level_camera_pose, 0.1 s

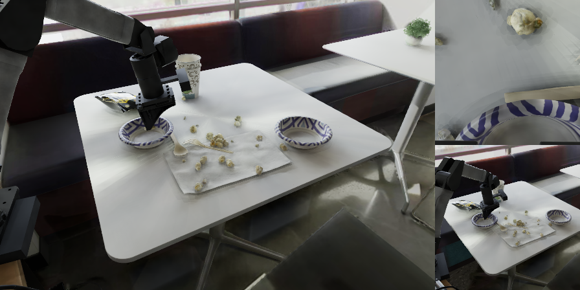R -206 411 680, 13 99 5, 23 2 -97, 9. Camera 443, -1 58 82, 100 2 0
R449603420513599505523502403009

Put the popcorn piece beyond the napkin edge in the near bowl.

R449606419512599503523500403005
